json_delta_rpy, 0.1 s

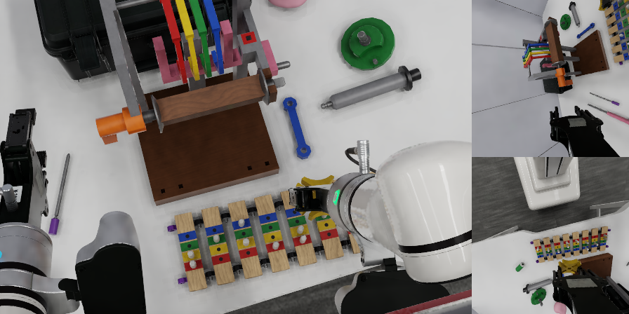R 286 -87 106, 36 0 -93, 17 98 6, 46. L 382 203 233, 87 -8 -48, -47 14 -87, 50. Camera 110 69 822, 32 -9 -94, -27 -96 0

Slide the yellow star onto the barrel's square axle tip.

{"right": {"position": {"x": -0.9, "y": -4.6, "z": 2.1}, "rotation": {"roll": 0.0, "pitch": 0.0, "yaw": -1.3}, "grip": 0.54}, "left": {"grip": 0.79}}
